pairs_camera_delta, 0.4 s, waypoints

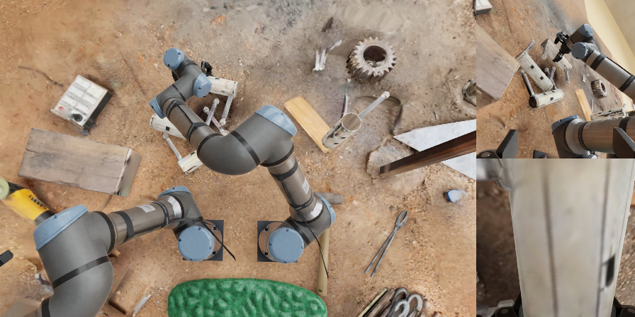R -126 -335 1291, 33 6 94, 23 -97 -2, 72. L -595 247 747, 57 -56 60, 61 -20 -77, 88. Camera 1257, -1 -21 -98

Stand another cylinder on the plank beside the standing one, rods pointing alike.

R: position x=+9 y=-12 z=-52 rotation rx=-11.3 ry=-1.5 rz=-19.0 grip=-40 | L: position x=+0 y=+0 z=+0 rotation rx=+0.1 ry=+0.0 rz=+0.0
